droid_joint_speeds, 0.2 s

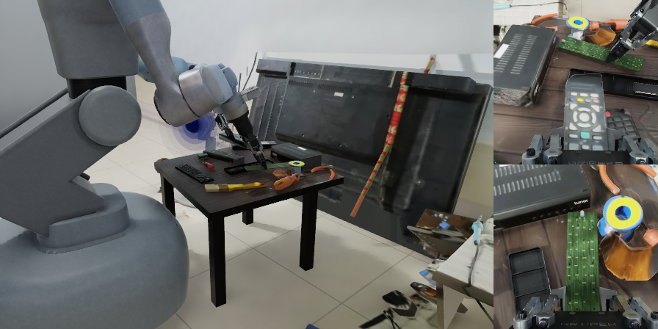R joints -41 68 -23 94 88 -21 77, 453 -98 32, 42 -11 -90, -26 -97 0, 38. L joints 38 -58 2 -72 0 8 63, 479 91 65, 12 -72 -69, -99 -16 -1, 45. Camera -199 -1060 448, 49 80 -34, 85 -52 0

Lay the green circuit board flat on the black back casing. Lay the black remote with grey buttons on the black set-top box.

[0.00, 0.00, 0.00, 0.02, 0.01, -0.01, 0.02, 0.76, 0.00, 0.02, -0.01, -0.05, -0.01, 0.03, 0.01, 0.70]
